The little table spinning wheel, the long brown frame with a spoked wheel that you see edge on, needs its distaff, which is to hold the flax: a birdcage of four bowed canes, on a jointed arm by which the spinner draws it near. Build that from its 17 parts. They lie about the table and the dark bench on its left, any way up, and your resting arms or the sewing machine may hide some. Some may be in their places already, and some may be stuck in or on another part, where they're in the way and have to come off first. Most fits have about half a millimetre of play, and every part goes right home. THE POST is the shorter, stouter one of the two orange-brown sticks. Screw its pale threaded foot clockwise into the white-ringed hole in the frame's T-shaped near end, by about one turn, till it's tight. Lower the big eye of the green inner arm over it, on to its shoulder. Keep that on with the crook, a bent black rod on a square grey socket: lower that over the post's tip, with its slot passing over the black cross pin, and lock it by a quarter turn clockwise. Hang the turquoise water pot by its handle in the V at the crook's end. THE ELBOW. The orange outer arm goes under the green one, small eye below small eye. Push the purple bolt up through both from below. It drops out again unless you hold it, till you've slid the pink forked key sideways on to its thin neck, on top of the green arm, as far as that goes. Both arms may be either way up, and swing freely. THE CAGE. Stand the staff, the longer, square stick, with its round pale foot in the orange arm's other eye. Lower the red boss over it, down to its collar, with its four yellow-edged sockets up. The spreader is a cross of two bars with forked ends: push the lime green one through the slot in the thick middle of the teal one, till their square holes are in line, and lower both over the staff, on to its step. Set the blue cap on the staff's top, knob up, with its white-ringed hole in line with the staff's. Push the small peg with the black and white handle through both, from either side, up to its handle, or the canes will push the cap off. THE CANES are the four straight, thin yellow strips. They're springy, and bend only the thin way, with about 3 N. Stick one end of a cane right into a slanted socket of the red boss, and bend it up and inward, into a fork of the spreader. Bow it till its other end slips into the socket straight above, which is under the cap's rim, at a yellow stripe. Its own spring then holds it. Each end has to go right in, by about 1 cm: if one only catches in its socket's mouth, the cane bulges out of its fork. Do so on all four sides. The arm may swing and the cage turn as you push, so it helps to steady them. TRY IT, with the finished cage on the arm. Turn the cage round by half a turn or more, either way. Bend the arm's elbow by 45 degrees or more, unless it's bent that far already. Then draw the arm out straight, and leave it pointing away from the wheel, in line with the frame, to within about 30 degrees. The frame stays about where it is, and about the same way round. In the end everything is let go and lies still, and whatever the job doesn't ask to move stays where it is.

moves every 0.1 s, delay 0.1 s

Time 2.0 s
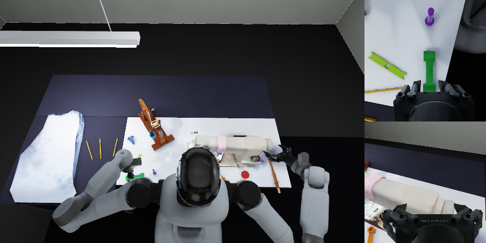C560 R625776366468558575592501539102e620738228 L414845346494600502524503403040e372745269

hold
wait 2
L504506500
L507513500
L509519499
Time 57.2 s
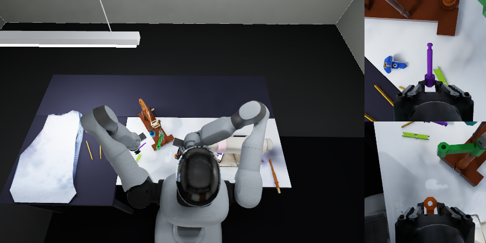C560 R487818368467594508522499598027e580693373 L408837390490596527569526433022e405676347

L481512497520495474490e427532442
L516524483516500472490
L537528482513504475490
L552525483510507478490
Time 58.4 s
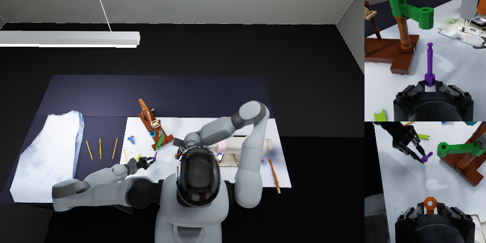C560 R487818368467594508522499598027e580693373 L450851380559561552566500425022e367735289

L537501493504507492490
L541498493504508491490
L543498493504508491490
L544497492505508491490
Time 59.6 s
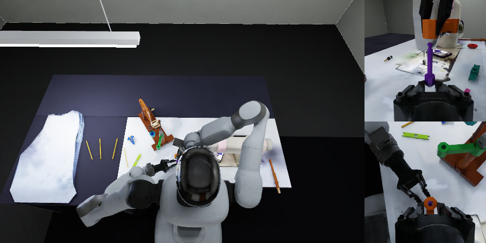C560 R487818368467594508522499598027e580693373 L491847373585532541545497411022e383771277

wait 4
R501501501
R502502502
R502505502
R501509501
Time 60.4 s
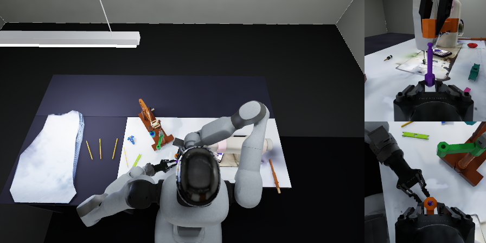C560 R488818369467594508522499598027e580693374 L491847373585532541544497410022e383771277

R501509499
R500508499
R500506500
R500506501
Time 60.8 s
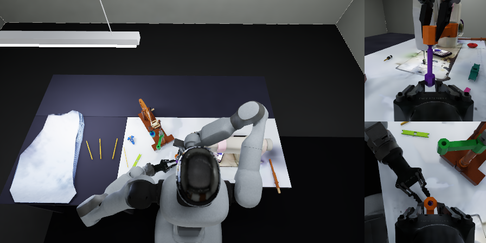C560 R488821368467594508522500598027e580695374 L491847373585532541544497410022e383771277

R501504501
R500502500
hold
hold
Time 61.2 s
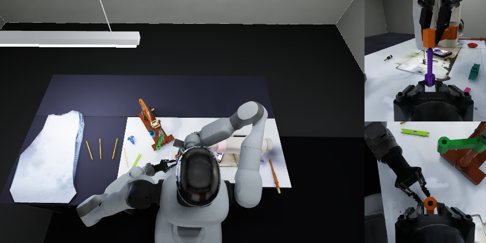C560 R488822368467594508522499598027e579696375 L491847373585533541544497410022e383771277

R500508500
R500515500
R501520500
R501520500
R501520500e502522505
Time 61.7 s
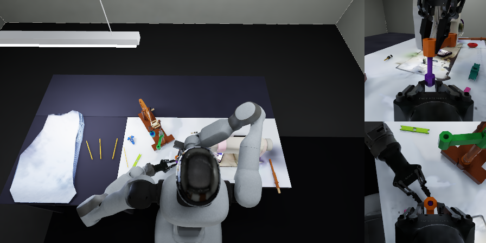C560 R488828368467594508522499598027e578700376 L491847373585533541544497410022e383771277

R500519500e504524505
R500519500
R500519500
R500514500
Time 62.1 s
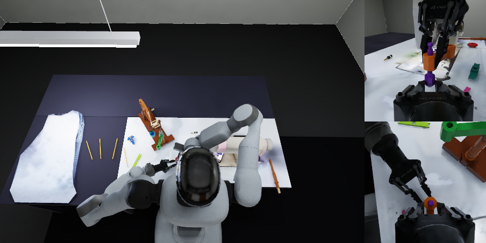C560 R488835368467594508522499598027e578708378 L491848373585533541544497410022e383771277

R500509500e504513501
R500504500e505509500
hold
hold
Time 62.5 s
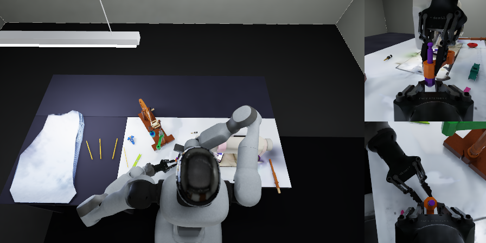C560 R488838368468594508522499598027e578712379 L491847373585533541544497410022e383771277

hold
R500500501499500500516
R500500501499500500516
R500500501500500500514
R500500499500500500505
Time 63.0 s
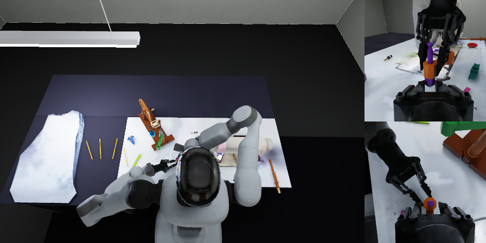C560 R488838369467594508522500598041e579712379 L491847373585533541544497410022e383771277

hold
hold
hold
R503492498
R505484498
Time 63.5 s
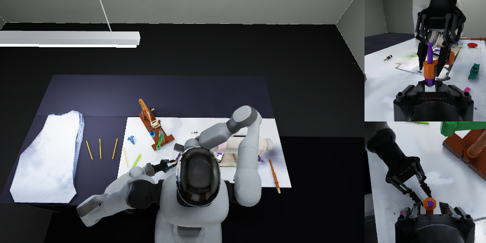C560 R488838368467594507522500598041e579711378 L491847373585533541544497410022e383771277

R508476499
R509472498
R508475498
R506480499
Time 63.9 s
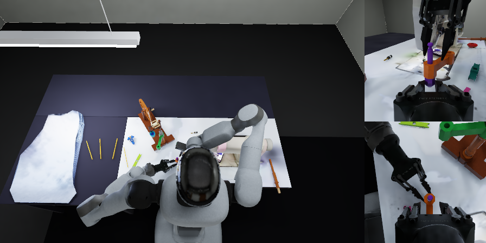C560 R491829368467594507522500597041e583705376 L491847373585533541544497410022e383771277

R503489500
R501496500e498492498
Re497495499
hold
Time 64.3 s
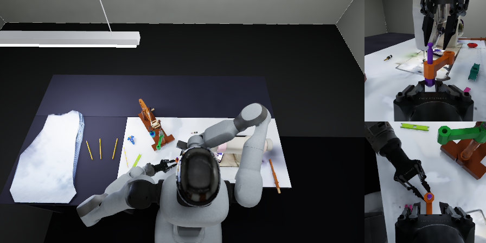C560 R492825367467594507522500597041e585702375 L491847373585533541544497410022e383771277

hold
hold
L492500504
L484500508
L475502514
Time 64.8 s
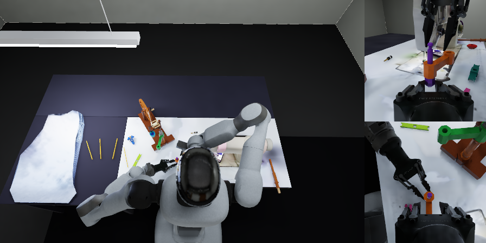C560 R492826367467594507522500598041e584701375 L489847374586532541544497410022e382771278

Re494491499 L473503516
Re493490499 L471503516
L471503516
L471503516
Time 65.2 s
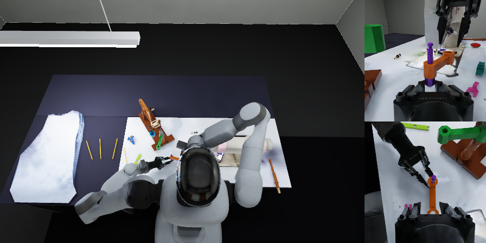C560 R492825367467594508522500598041e583699375 L480847379586532541544497410022e380769280

L471503516
R504506494501500504500 L471503516
R509512487502501507500 L471503516e501503504
R519524473503502511491 L472503515e502504503
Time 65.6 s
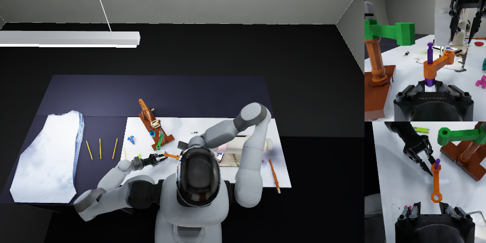C560 R493827366462592510523499597041e588703374 L468847385586532540543497410022e380769283

R522529465504502516491 L474503515
R527535457502502516493e552555485 L480502512
R527534458502503516500e550558480 L485502509
R523530464501503514500 L491501504
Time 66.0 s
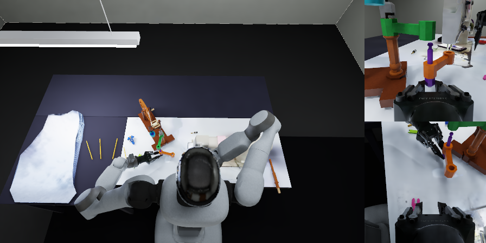C560 R501839354441579518524496597033e603719370 L461848389585532541544497410022e380769285

R521526469500502511500 L495501502
R515519483501502508500 L498501501
R513516489501502505500 L498501501
R507508496 L498500501
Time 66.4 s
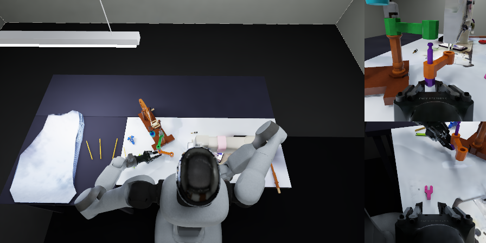C560 R507845345432571519526499596033e612731365 L460848389585532541544497410022e380769285

R504505499e505505496
R501501502 Le502503497
Le502503497
hold
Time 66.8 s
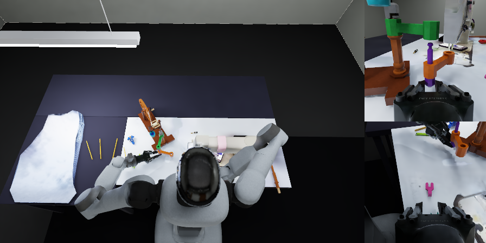C560 R508847344431570520527499596033e614734364 L460847389585532541544497410022e380770285

hold
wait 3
R493502502
R486503505
R481506506
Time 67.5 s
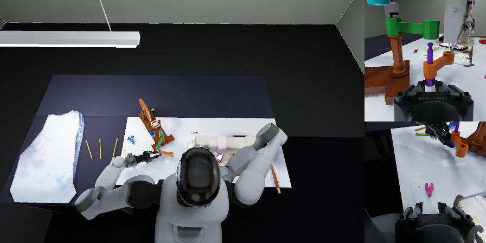C560 R506848345431570520527499596033e612735365 L460848389585533541544497410022e380770285

R480508507
R482512506
R485514506e492519501
R490512504e496515499
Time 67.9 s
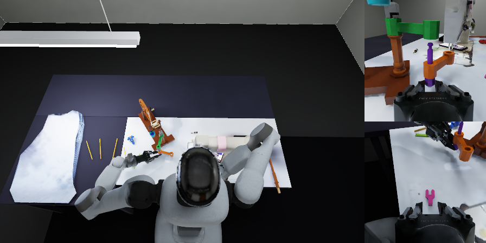C560 R499851347431570520527499596033e607739367 L460848389585533541544497410022e380770284

R493508502
R496504501500500499467
R499502500500500499467
R500500500500500500478
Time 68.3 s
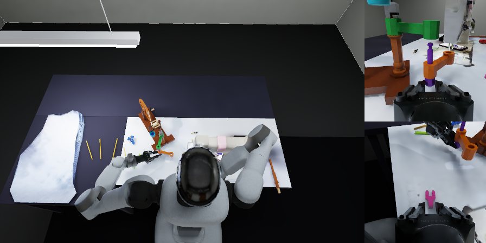C560 R497854348431570520527499596009e606743367 L460848389585533541544497410022e380770284

R501500500500501500492
R501500500500501500492
R500500500499500500492
hold
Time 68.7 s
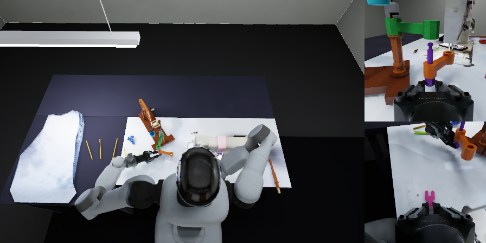C560 R497854348431570520527499596009e606743367 L460848389585533541544497410022e380770284

hold
hold
hold
R499491503
R498482504
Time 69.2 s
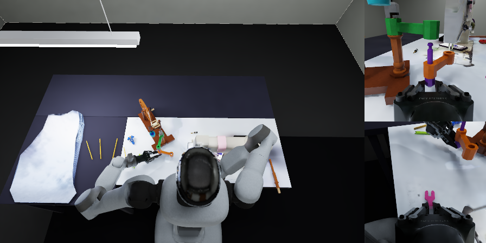C560 R497853349432570520527499596009e606741367 L460848389585533541544497410022e380770284

R492469507
R489462510500498501492
R480457522501496501492e507474499
R474458530501496500492e504476500
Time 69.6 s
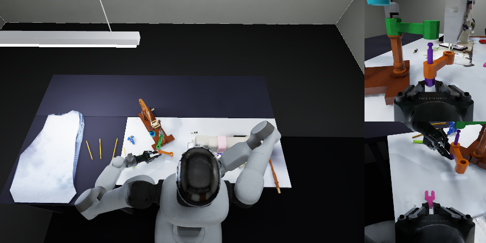C560 R494842352432571519526499597009e607734368 L460848389585533541544497410022e380770284

R470459536501496501492
R470462536501495502492
R474467537502496501492
R476470535502497500492
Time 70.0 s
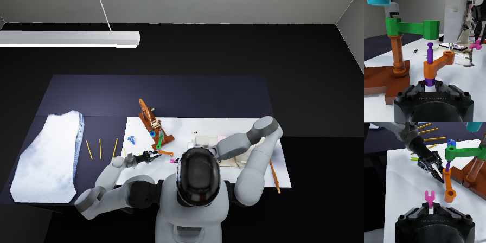C560 R484828365430570515520500598009e606725369 L460848389585533541544497410022e380770284

R477471531501496500492e493490504
R478472530501496500492e494493503
R481476527
R483480522501498501492
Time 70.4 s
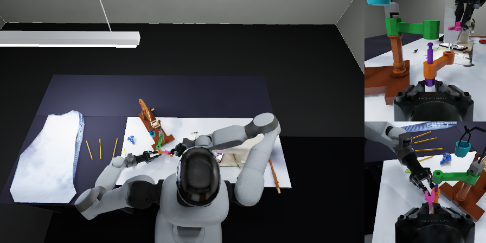C560 R475817376430570512516499599009e603719371 L460848389585533541544497410022e380770284

R488486515
R492490512
R495495505
R498498501
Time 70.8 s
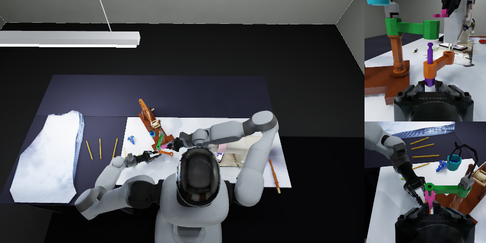C560 R470811382429569512514498599009e600717372 L460848389585533541544497410022e380770284

hold
hold
L500497500
L500494499
L500492500
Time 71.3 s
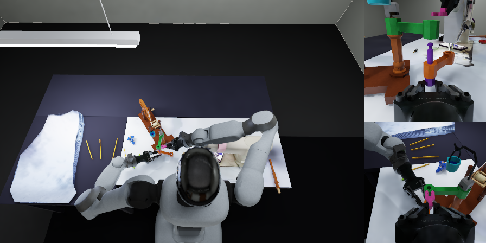C560 R470811382429569511514498599009e600717372 L460848389585533541544497410022e380770284

L501492501
L501493501
L501493501
L500495501
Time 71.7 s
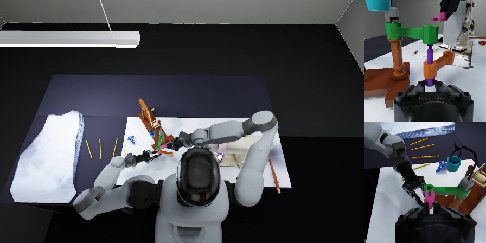C560 R470811382429570511514498599009e600716372 L460845389585533541544497410022e379768284

L500497501
L500498501
L500498501
L500498501
hold
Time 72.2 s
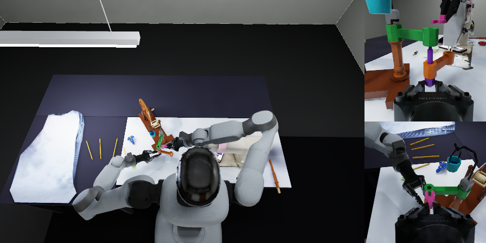C560 R470811382429570511514498599009e600716372 L459844389585533541544497410022e379767284

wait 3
L500495500
L500491500
L501488500
L501488500
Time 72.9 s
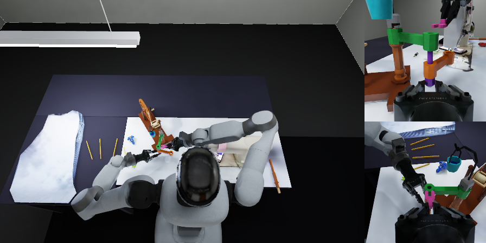C560 R470811382429570511514498599009e600716372 L459841389585533541544497410022e378765284

L501491500
L500495500
L500498500
hold
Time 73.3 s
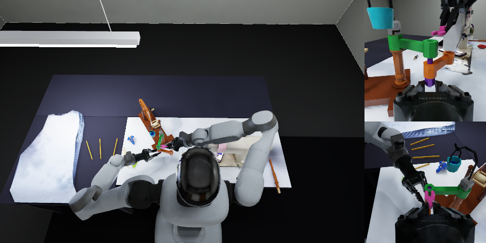C560 R470811382429570511514498599009e600716372 L459839389585533541544497410022e377763284

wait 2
L500494500
L500489500
L501489500
L501493499
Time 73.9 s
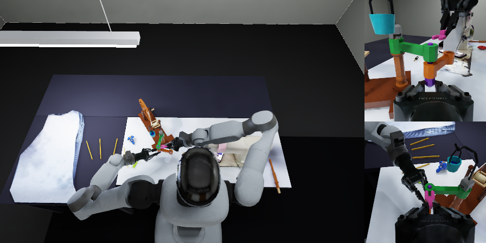C560 R470811382429570511514498599009e600716372 L459836389585533541544497410022e375761284

L501496499
hold
hold
hold
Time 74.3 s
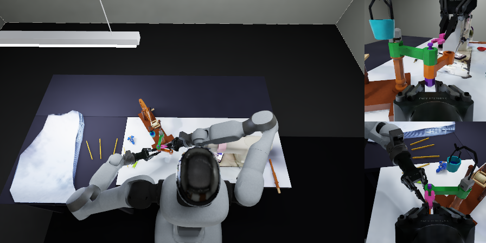C560 R470811382429570511514498599009e600716372 L460835389585533541544497410022e375760283

hold
R495501501499500499492
R491503502
R492502504
R496504502
R497503502
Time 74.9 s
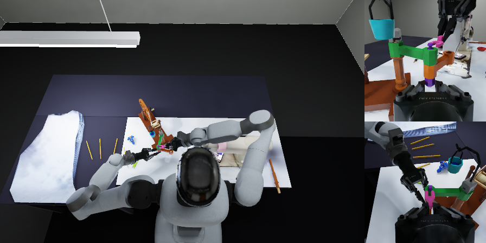C560 R468812382430570510514499599009e597717374 L460835389585533541544497410022e375760283

R497501501
R495500502
R493500502
R492500503
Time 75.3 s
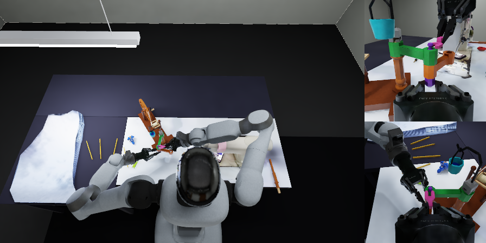C560 R466813382430570510513499599009e596718374 L460835389585533541544497410022e375760283

R492500503e498510502
R493500502e499512501
R493500501
R495500501
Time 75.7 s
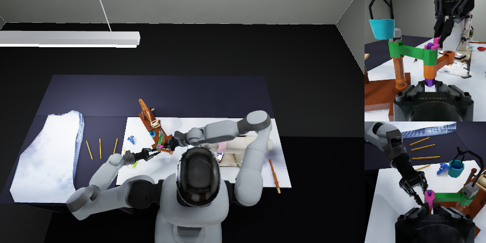C560 R464813383430570511514499599009e594720375 L460835389585533541544497410022e375760283

R496500501
R498500500
hold
hold
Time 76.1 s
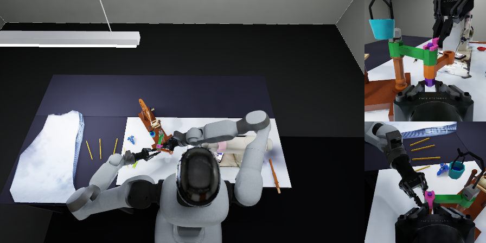C560 R463813383430570510514499599009e594721375 L460835389585533541544497410022e375760283

hold
L500500500500500499516
L500500500500500499516
L500501501500500500514
L499503500500500501505
L499503499
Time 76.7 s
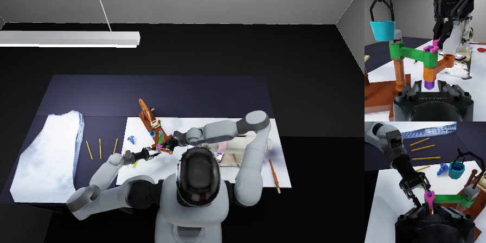C560 R463813383430570510514499599009e594721375 L460834389585532541544497410036e375760283

L499502499
hold
hold
hold
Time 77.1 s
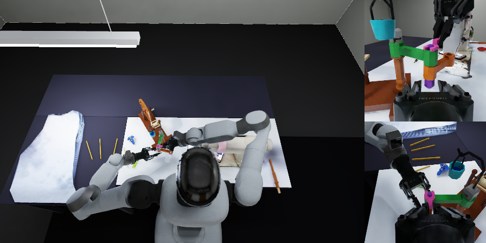C560 R463813383430570510514499599009e594721375 L459835389585532541544497410037e375760283

hold
hold
R499500500500500500516
R500500500500500500516
R500500501500500500514
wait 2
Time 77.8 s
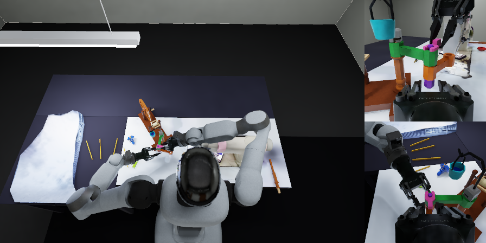C560 R462813383430570510514499599024e594721375 L459835389585532541544497410037e375760283

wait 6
R508493498 L493498497
R515486496 L487495494
R526477490498503501514 L480493493
R533472484496505503514 L477492492
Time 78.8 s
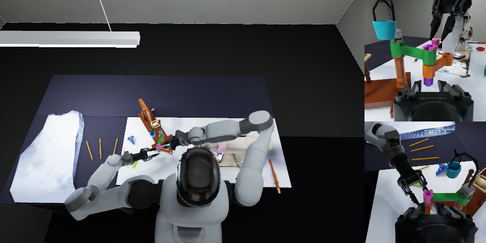C560 R467809383430570511515500599026e599719372 L456834387585532541544497410037e374757283

R542471476492509506510e560502463 L480494493
R548472469488513509500e569511449 L484496494e499494494
R550479466485515510500 L492498497e502502493
R547483467486515509500 L497499500
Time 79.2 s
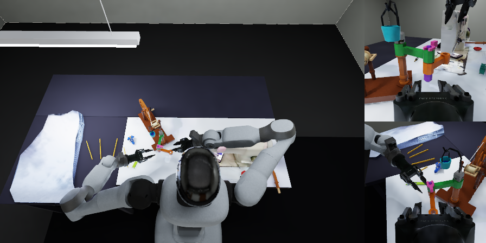C560 R485799375425565513529514594037e621719357 L449832384585532541544498410037e372752282

R545491472487515507500
R543494475488514506500e543514429
R546498477488515505500e538515421
R549499478488516504500
